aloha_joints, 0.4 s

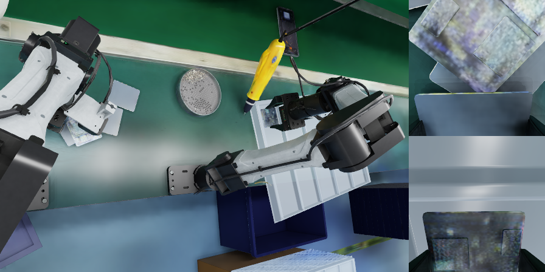R joints -57 104 65 -51 0 24, 171 -489 24, 0 1 -100, -99 -16 0, 57. L joints -28 80 38 -47 9 89, 164 113 17, -6 -13 -99, -89 45 -1, 65. Camera 4 196 702, 13 -53 -84, -8 -85 53
[-0.497, 1.403, 0.660, -0.816, 0.149, 1.545, 0.66, -0.987, 1.823, 1.132, -0.894, -0.002, 0.423, 0.58]

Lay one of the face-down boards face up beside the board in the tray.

[-0.497, 1.375, 0.656, -0.819, 0.147, 1.543, 0.60, -0.987, 1.823, 1.133, -0.894, -0.004, 0.423, 0.72]
